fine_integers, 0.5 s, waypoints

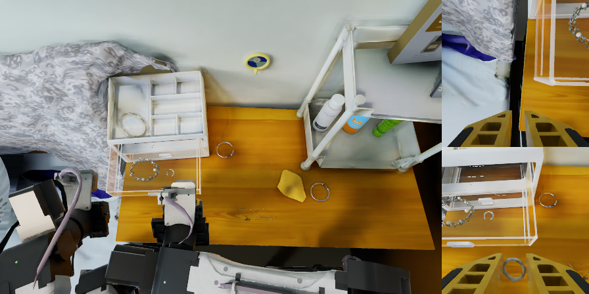R 172 69 167, 77 0 -64, 0 -100 0, 19. L 168 271 123, 45 2 -89, 6 -100 1, 10. Camera 65 -4 776, 35 0 -94, -1 -100 0
17165,6937,16715,28439,59,13308,1899,16830,27077,12282,-30493,-999,-7185,965

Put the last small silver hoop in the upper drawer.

26043,8935,23714,29723,743,10051,1682,16856,27100,12329,-30502,-766,-7091,982
